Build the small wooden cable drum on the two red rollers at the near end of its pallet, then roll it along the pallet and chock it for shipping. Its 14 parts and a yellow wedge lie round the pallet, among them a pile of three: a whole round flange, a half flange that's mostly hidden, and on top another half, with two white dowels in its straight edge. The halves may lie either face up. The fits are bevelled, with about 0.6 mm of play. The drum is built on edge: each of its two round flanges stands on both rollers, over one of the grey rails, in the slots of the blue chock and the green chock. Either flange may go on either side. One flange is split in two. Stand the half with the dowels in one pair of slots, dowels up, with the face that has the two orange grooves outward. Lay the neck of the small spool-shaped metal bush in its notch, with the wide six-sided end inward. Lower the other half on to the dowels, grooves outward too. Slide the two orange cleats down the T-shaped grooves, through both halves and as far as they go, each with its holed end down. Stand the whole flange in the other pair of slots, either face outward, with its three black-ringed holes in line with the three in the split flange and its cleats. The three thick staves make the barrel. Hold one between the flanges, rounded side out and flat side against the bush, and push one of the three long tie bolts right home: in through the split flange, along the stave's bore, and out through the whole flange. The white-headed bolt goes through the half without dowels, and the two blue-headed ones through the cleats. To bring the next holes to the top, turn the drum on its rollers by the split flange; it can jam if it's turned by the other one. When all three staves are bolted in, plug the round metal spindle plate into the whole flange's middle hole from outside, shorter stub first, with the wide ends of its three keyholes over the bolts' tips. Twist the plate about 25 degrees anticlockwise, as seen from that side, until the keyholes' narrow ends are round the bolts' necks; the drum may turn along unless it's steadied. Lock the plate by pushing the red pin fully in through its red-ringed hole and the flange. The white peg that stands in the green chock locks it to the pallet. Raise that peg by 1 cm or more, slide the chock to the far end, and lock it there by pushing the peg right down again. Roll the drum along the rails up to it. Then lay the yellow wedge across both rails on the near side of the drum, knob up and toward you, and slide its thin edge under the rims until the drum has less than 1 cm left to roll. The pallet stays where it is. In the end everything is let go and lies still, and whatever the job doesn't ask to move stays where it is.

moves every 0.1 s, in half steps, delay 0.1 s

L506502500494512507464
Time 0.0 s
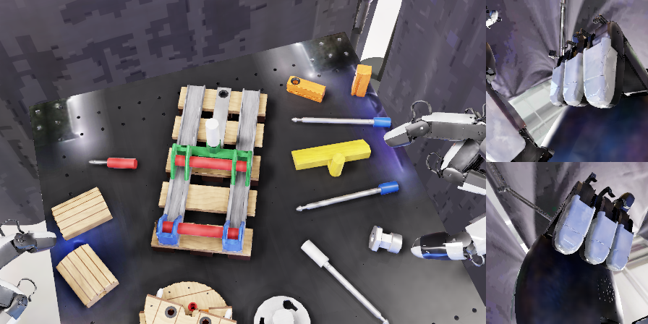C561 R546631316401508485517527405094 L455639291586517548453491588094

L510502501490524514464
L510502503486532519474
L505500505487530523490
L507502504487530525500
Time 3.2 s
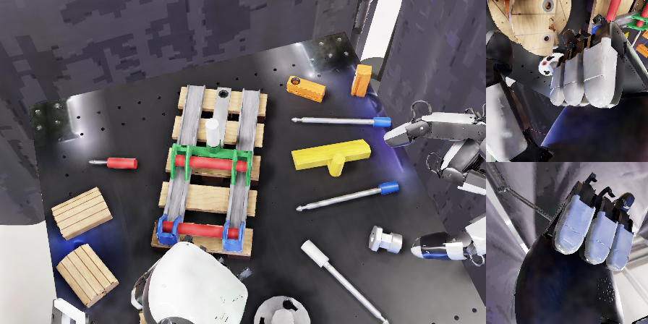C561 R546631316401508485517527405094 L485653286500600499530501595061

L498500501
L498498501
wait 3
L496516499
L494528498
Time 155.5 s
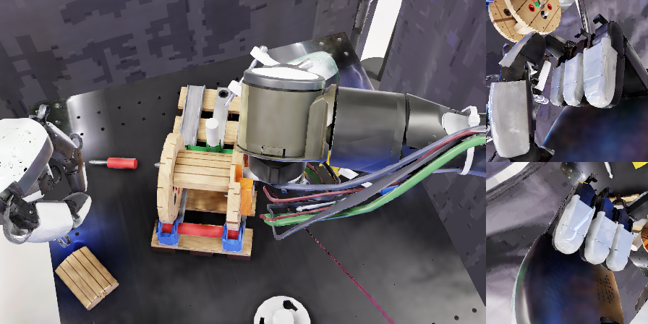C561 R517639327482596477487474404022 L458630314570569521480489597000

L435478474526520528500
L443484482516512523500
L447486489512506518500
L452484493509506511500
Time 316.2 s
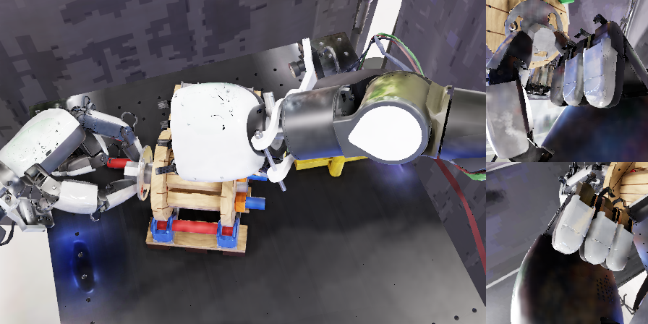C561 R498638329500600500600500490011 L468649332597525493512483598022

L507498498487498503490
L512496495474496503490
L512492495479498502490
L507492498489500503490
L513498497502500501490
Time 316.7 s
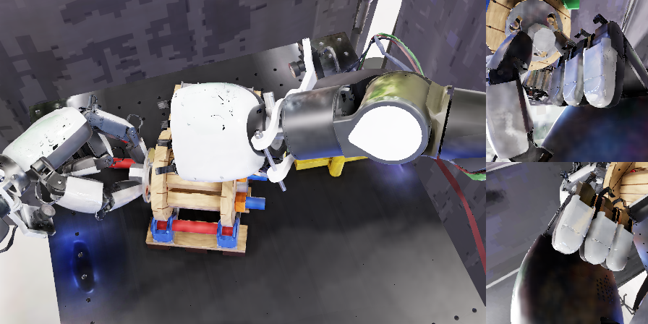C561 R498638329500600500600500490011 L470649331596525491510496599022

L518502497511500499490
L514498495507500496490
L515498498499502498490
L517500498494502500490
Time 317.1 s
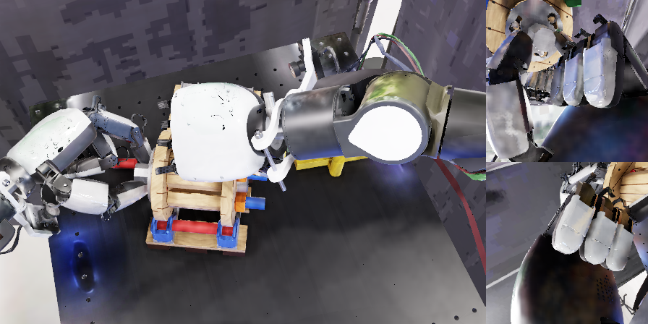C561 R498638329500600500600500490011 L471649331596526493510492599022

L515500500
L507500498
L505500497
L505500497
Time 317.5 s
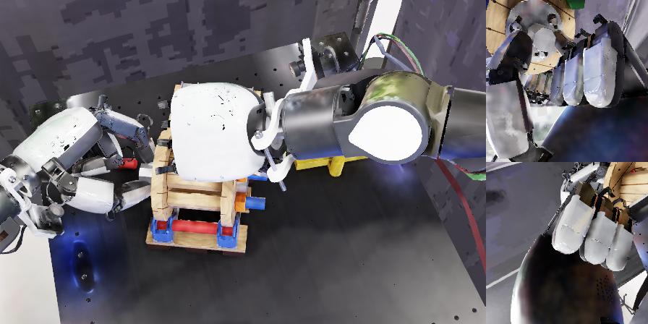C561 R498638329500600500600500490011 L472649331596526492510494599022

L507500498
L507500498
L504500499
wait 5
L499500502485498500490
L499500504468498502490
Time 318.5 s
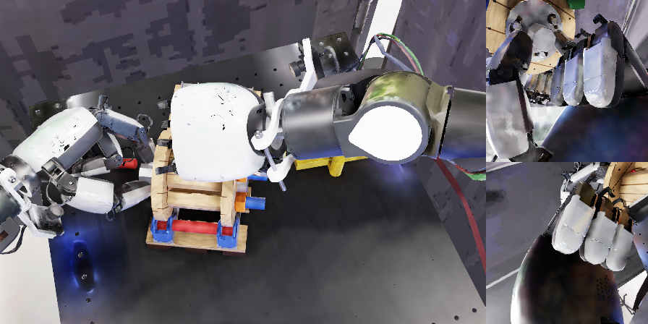C561 R498638329500600500600500490011 L472649331596525492509498600022

L498500506463500504490
L499502504465500507490
L499504504465500507490
L499502504463500506490
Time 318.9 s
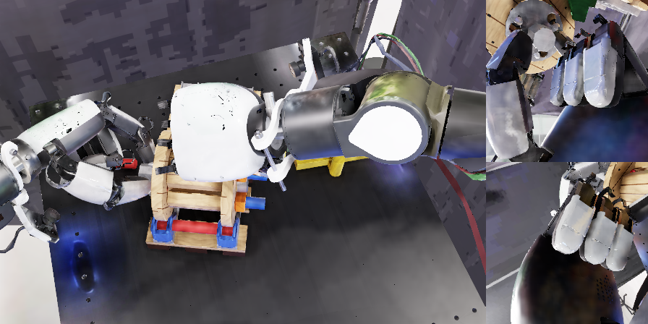C561 R498638329500600500600500490011 L472649331596523485508525596022

L499502504465502507490
L501502502465504507490
L501502502480504505490
L504502501495502503490
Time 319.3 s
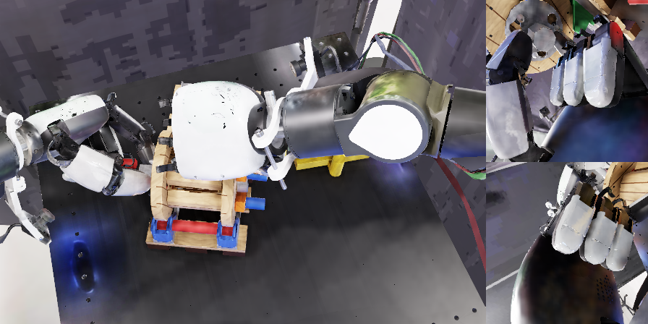C561 R498638330500600500599500490011 L472649331595523479509546588022

L501502502506500500490
L499502502515498498490
L499502502511496497490
hold
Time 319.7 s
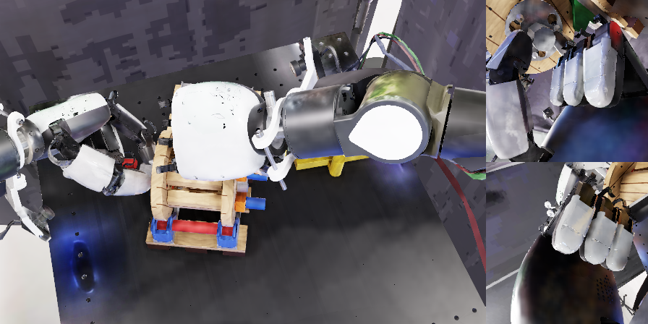C561 R498638330500600500599500490011 L472649331595523480509540591022

hold
hold
hold
L499502502500500500526
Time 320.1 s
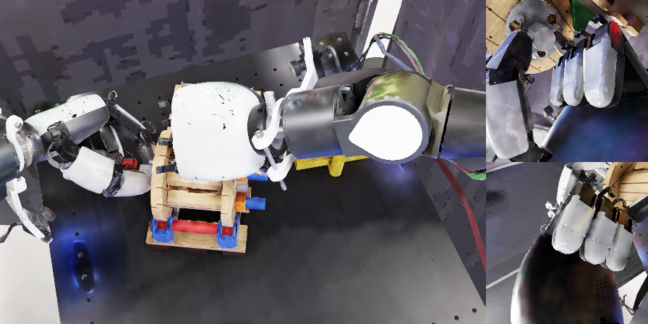C561 R498638330500600500600500490011 L472649331595523481509540591022

L500500500500500500526
L500502500499500502520
L498502499499500502513
L501500496500502500509
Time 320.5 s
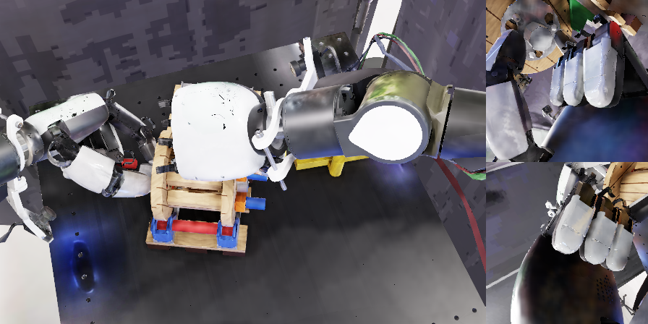C561 R498638330500600500600500490011 L472649332596523482507540591035

L501500498500502500507
L501500498500502500506
L501500498500500500505
L501500498500500500505
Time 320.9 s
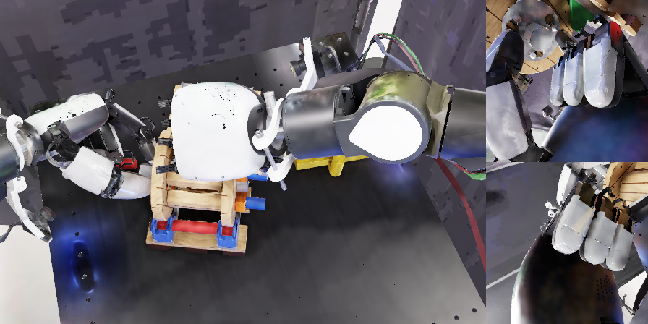C561 R498638330500600500600500490011 L472649332595523482508540591037

L492498500500500500505
L487494503500500500505
L482494503500500500505
L479496507502498501505
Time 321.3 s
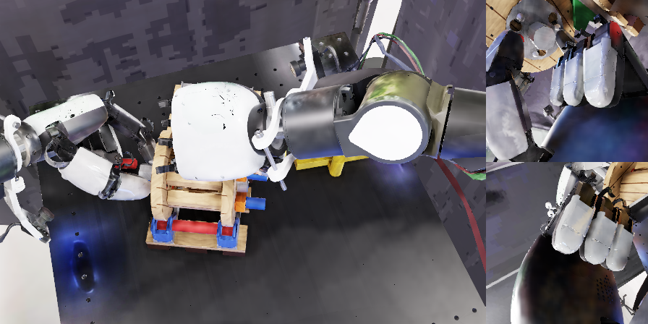C561 R498638330500600500600500490011 L472648331595522479510541591037

L476496510501498502505
L475496510501496502505
L479498509501496502505
L486500506499496502505
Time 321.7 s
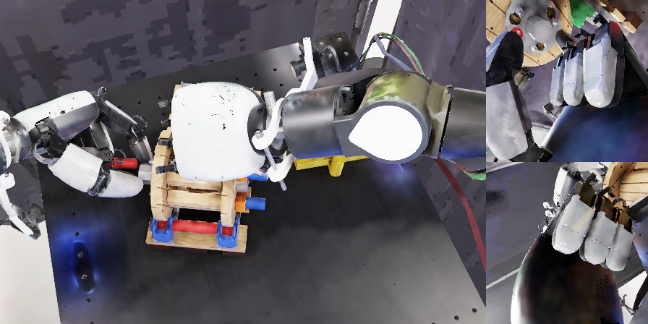C561 R498638330500600500600500490011 L469648332595522479511540591037

L488502505499496502505
L490502506
L490500506
L490500506
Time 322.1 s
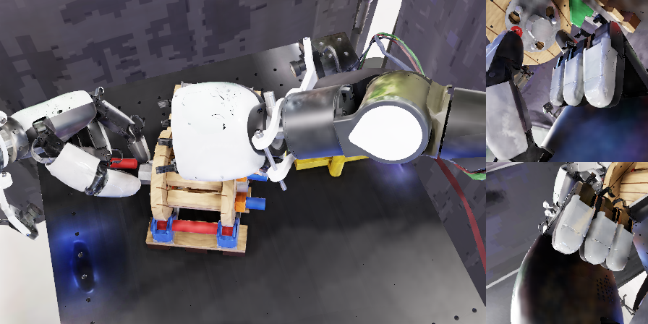C561 R498638330500600500600500490011 L469648332595522479511541591038

L490500506
L493500504
L495500503
L497500503
hold
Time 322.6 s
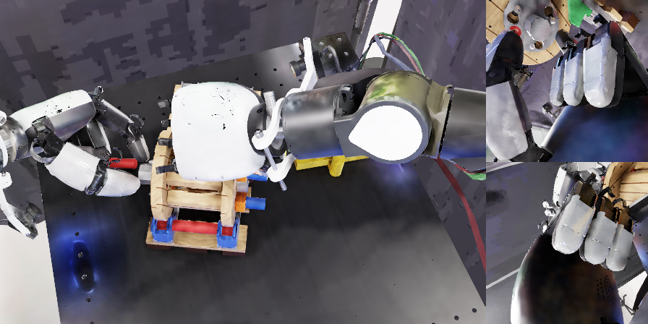C561 R498638330500600500600500490011 L468648332595522480510541591038

hold
hold
hold
L491502504512500508486
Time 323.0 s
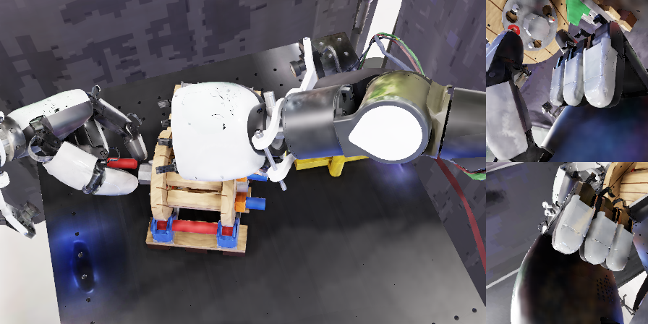C561 R498638330500600500600500490011 L468648332595522480509541591038

L479504507527500516486
L475498510531498517491
L471496508529496516500
L473496509528494518500
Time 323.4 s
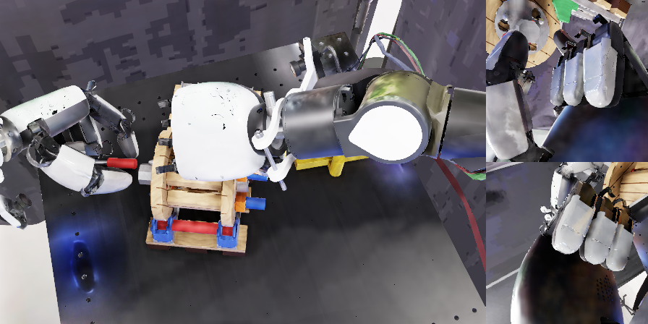C561 R498638330500600500600500490011 L464649334591539485506522597029

L477496508526494520500
L481496507524494519500
L483496510523492521500
L487498511523490523500
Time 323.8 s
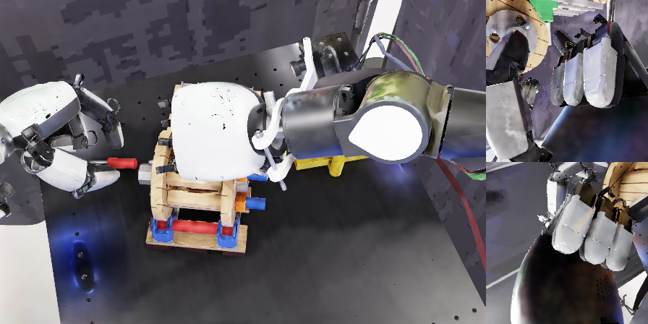C561 R498638330500600500600500490011 L460649337583555497502503600029

L492496512520490524500
L499496512516492525500
L501498513513492527500
L505502512509492527500
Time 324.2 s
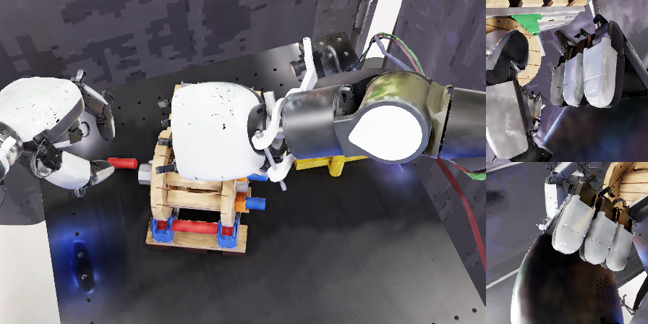C561 R498638330500600500600500490011 L458649340569572510499488599029

L509506511505492526500
L516510511500496529500
L522512512496498528500
L520518512494502529500
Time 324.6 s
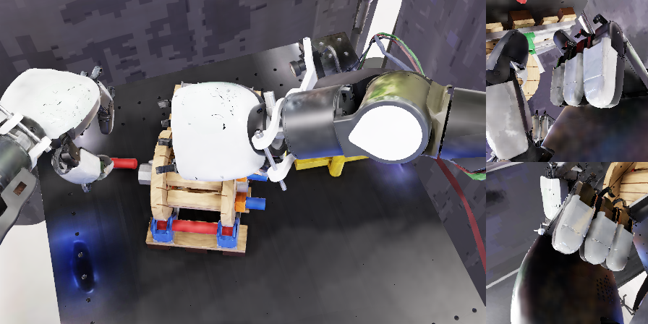C561 R498638330500600500600500490011 L457651343548587514499484599029

L526522511491504526500
L523526508490508528500
L523524508489508524500
L515522506490506520500
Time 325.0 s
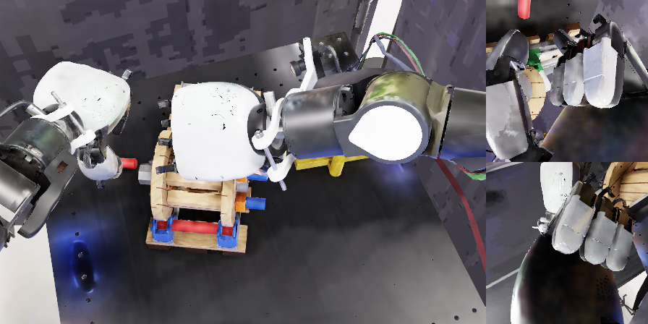C561 R498638330500600500600500490011 L461656344531595507505490599029

L511518505492506514500
L510516503490508512500
L510516501491506510500
L516516500489504501500
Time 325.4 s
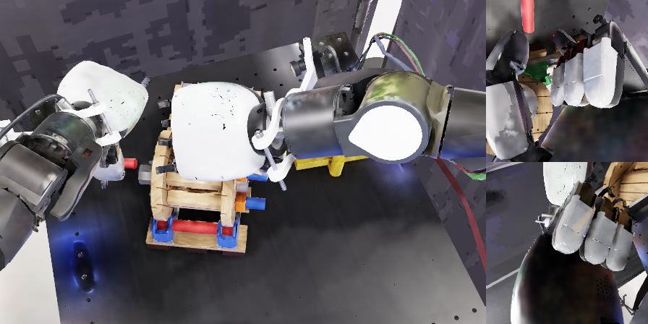C561 R498638330500600500600500490011 L461659345518598502511496599029

L514516502491506504500
L515510500494500498500
L512504501
hold
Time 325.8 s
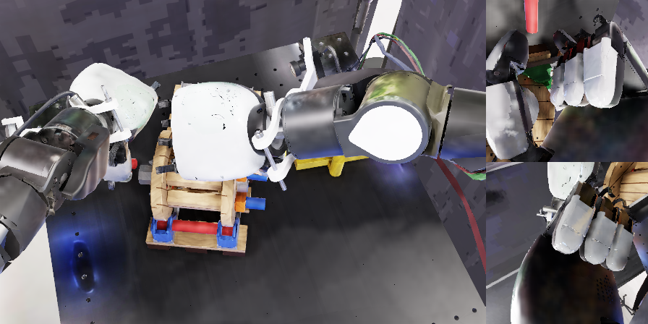C561 R498638330500600500600500490011 L462660345517599498513499599029

hold
hold
hold
L502514501
L500524500
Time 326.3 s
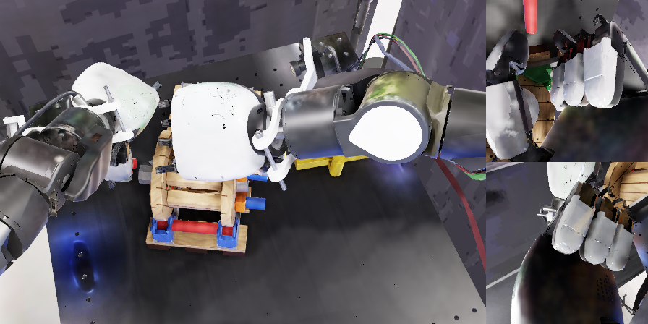C561 R498638330500600500600500490011 L462661346516599499514499599029

L501526498
L501522498
L502518501
L502518501
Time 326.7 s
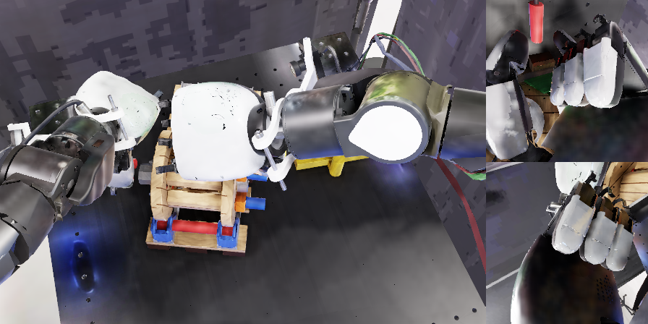C561 R498638330500600500600500490011 L462665345515599498513500599029

L501514498
L501514498499500498494
L500516500501500498494
L502514501499498496495
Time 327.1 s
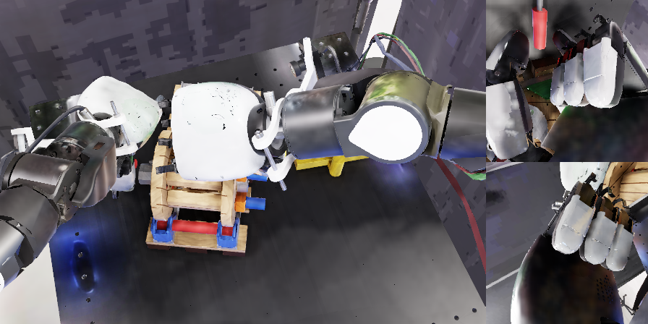C561 R498638330500600500600500490011 L462668345515599498514499599025

L502510499499500498477
L502506499499500498478
L502504499499500498488
L501502498499498498493
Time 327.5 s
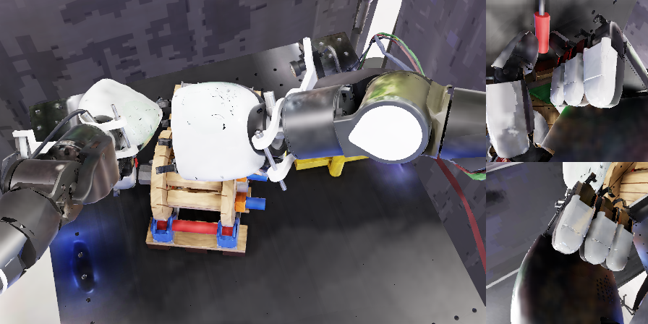C561 R498638330500600500600500490011 L462668345515599498514500599011

L501502498499498498493
L498502499500500500493
hold
hold
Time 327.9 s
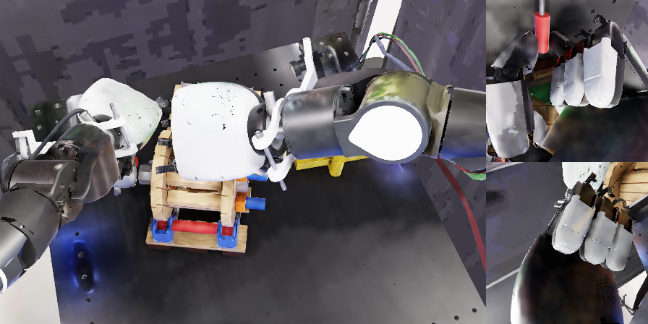C561 R498638330500600500600500490011 L462668346516599499513499599011

hold
hold
hold
L502496499499496498493
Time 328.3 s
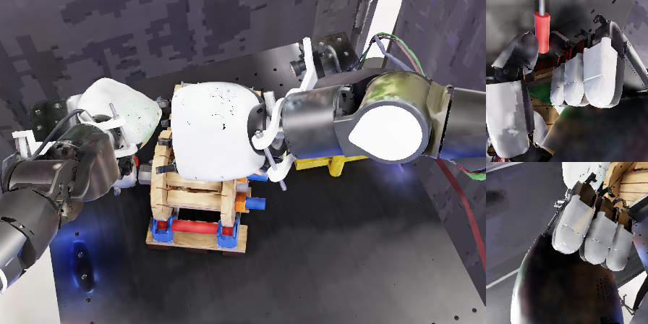C561 R498638330500600500600500490011 L462668346517599499513499599011

L503490497498494493493
L501486498498490493493
L499484498498488493493
L494480498500488494493
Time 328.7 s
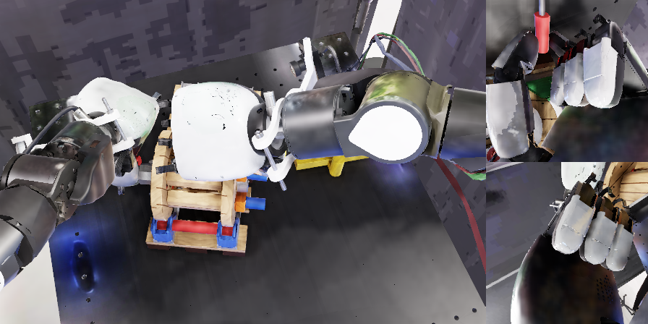C561 R498638330500600500600500490011 L464667345526596497505501600011

L490476499500486494493
L487470501501480490493
L485468500499476487493
L482470499499478487493
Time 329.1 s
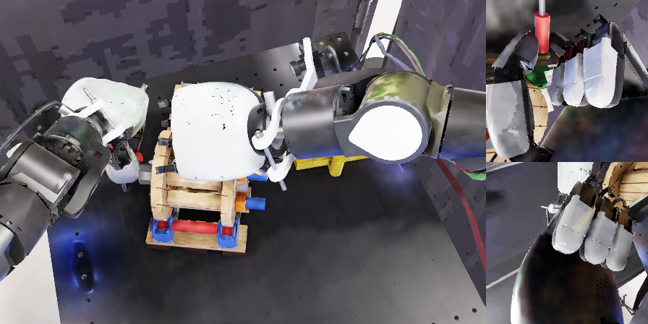C561 R498638330500600500600500490011 L464663344539592499490505599011

L482470497498476485493
L487470496497472481493
L487472494496472478493
L487474494496474478493
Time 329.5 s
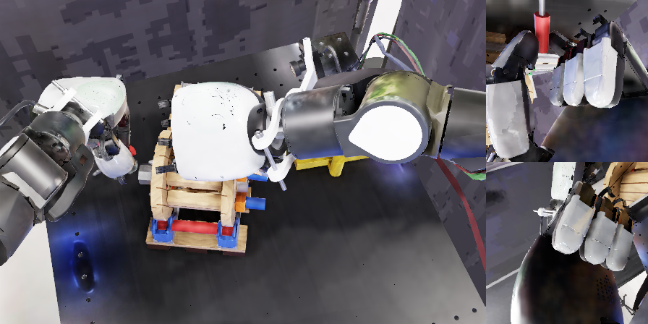C561 R498638330500600500600500490011 L463659343552586505473511596011

L489474493496472476493
L489476493496472478493
L490480491495474480493
L490480491496472476493
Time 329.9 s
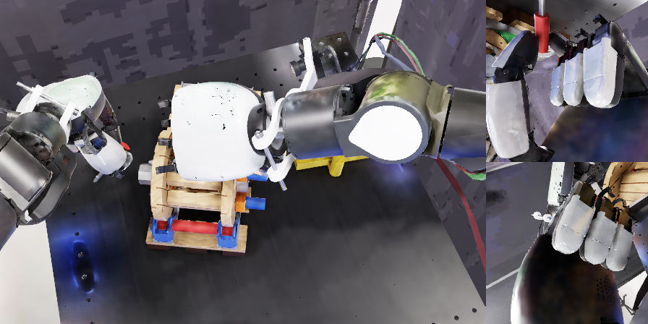C561 R498638330500600500600500490011 L462655342564576514457521588011

L490480491496472476493
L488482490496472478493
L491484489496472476493
L491486487494472476493
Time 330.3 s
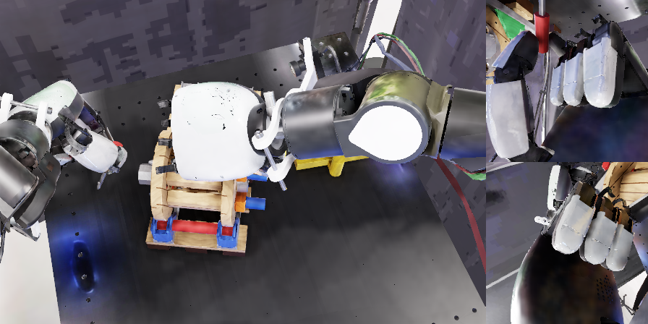C561 R498638330500600500600500490011 L461652340573564526444533576011

L489488487494472478493
L489490487494472478493
L489490487494472476493
L491492487494472476493
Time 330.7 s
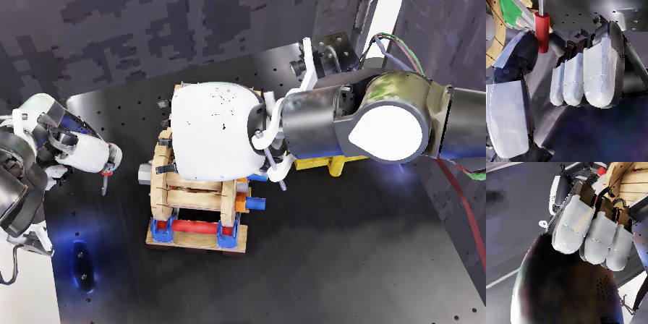C561 R498638330500600500600500490011 L459650338576552538437546562011

L491492487494472476493
L491492487494474476493
L491492487494472476493
L491492487494472476493
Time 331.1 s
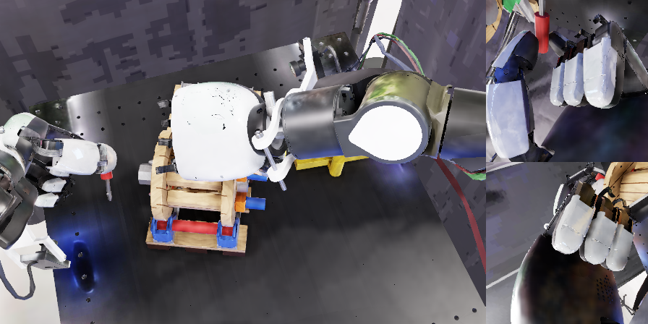C561 R498638330500600500600500490011 L458649336575540552435560547011

L494494486494474478493
L494494486494472476493
L495494486494472476493
L494496486494472476493
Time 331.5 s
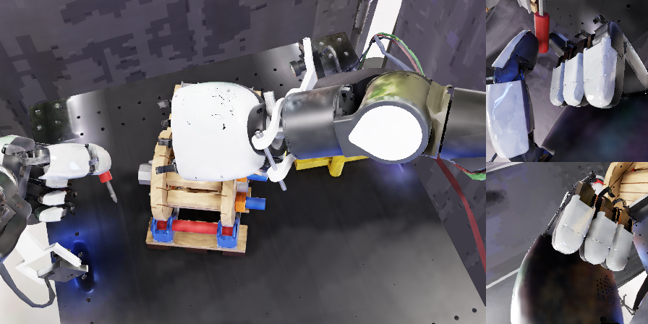C561 R498638330500600500600500490011 L457649334569530566439573531011

L495496488496472476493
L495496488494474476493
L495496486494474476493
L495496488495472474493
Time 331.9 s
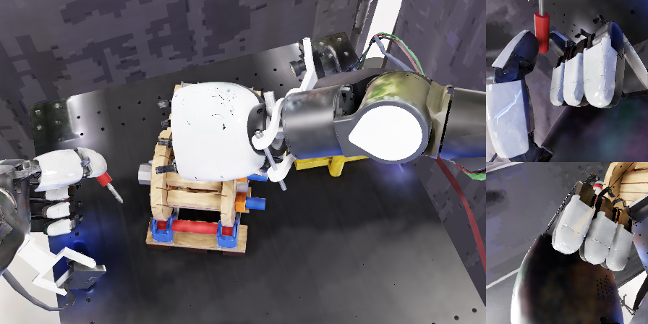C561 R498638330500600500600500490011 L456648333559521578448584517011

L495498486494474476493
L497496489494474476493
L496496491494472476493
L498496491494472476493
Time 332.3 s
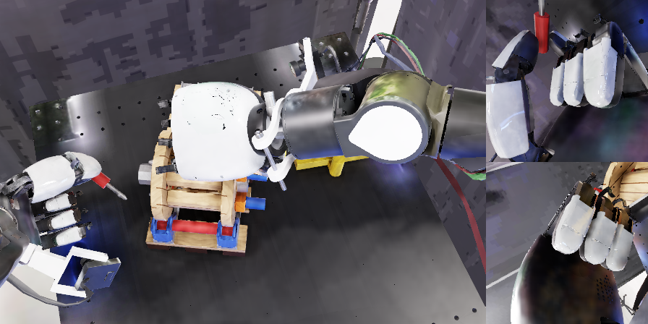C561 R498638330500600500600500490011 L455648331545515588461592504011

L501496490494474476493
L501496490495474474493
L498496491497474474493
L498494491497472474493
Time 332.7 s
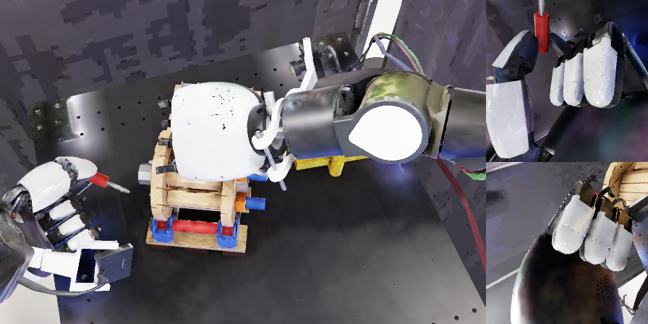C561 R498638330500600500600500490011 L454648329528513595478597494011

L500494492494472476493
L504492495495474474493
L503490497497474474493
L511490499498486483493
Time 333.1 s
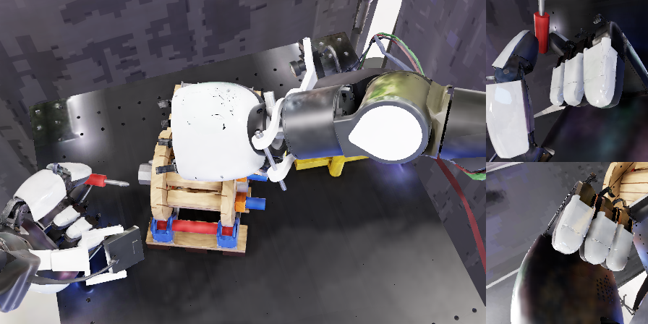C561 R498638329500600500600500490011 L453648328510513599497599487011

L519492499
L521494500
L521496500
L521496500
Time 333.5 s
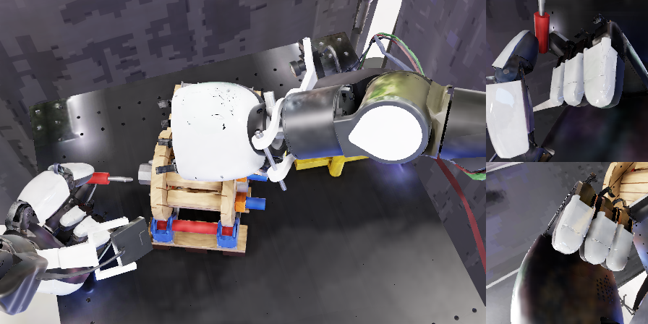C561 R498638329500600500600500490011 L455647328508513599500599487011

L523496500
L518496501
L512496501
L508494502
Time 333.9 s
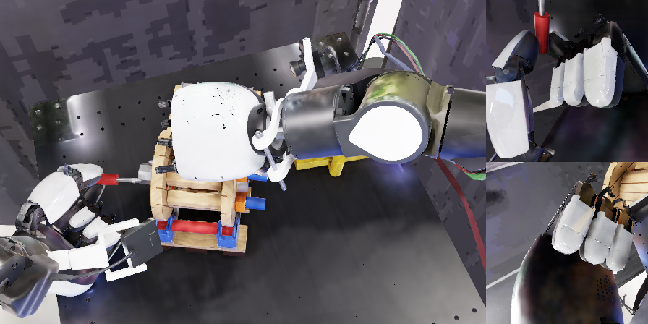C561 R498638329500600500600500490011 L458647328509513599500599487011

L506494502
L506494502
L504496501
hold
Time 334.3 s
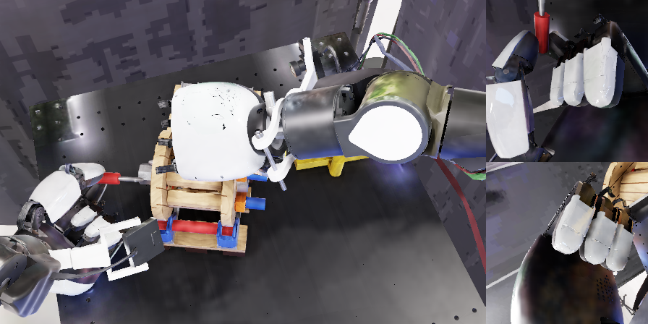C561 R498638329500600500600500490011 L458647328509513599500599487011

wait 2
L503500497
L508500494
L508500492502500501493
L507500491
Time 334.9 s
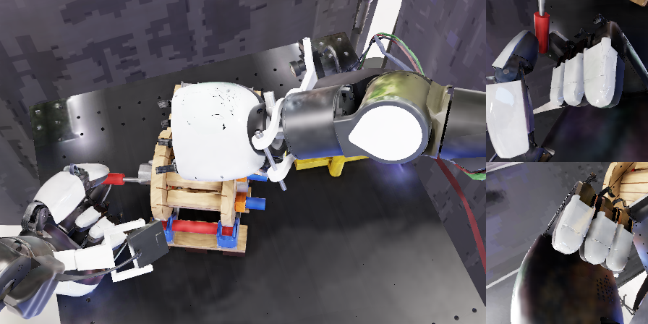C561 R498638329500600500600500490011 L460647327509512599501599487011

L502502494
hold
hold
hold
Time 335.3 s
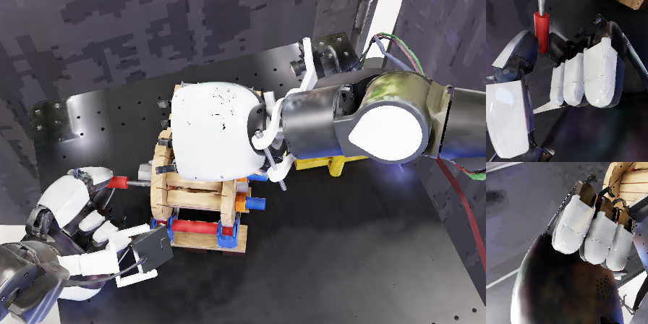C561 R498638329500600500600500490011 L460647327510512599500599488011

hold
L504498501499498502493
L510498501499496504493
L519498499
L523500498
L523500498
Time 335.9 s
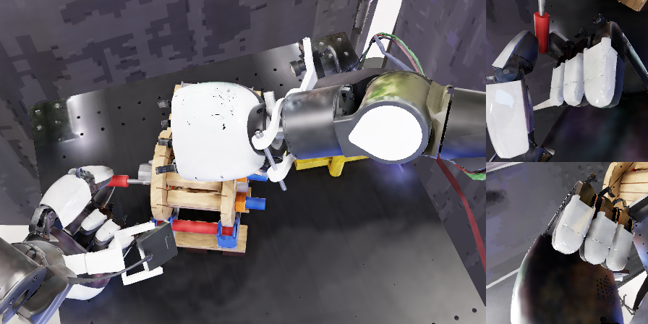C561 R498638329500600500600500490011 L461646327506513599499599488011

L523500498
L523500498
L525500499
L521500500
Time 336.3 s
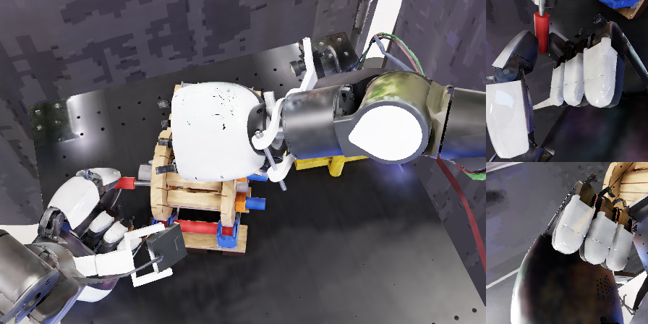C561 R498638329500600500600500490011 L463647326506513599498599487011

L516500500
L513500499
L509500498
L509500498
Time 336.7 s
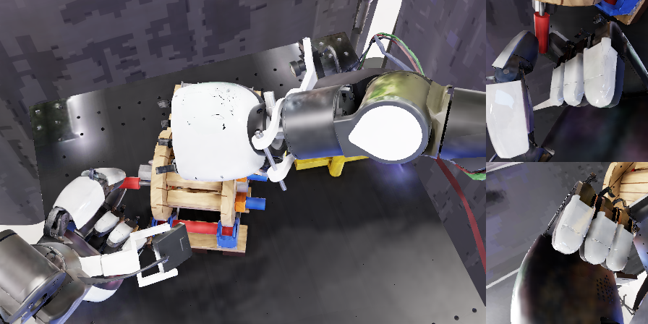C561 R498638329500600500600500490011 L464647326506513599498599487011

L508500500
L508500500
L506500500
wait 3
L508500500
L513500497
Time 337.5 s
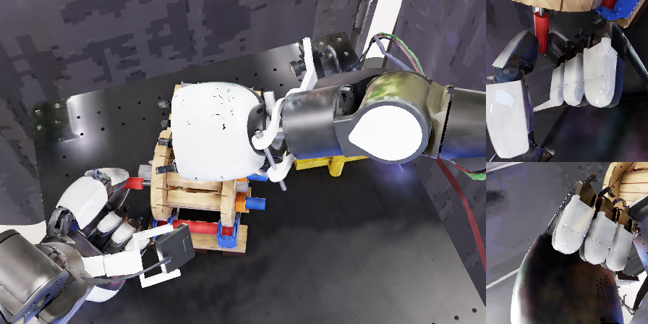C561 R498638329500600500600500490011 L465647326507513599499599487011

L515500498
L515500500489502501493
L519500499479502500493
L521500500471500500493
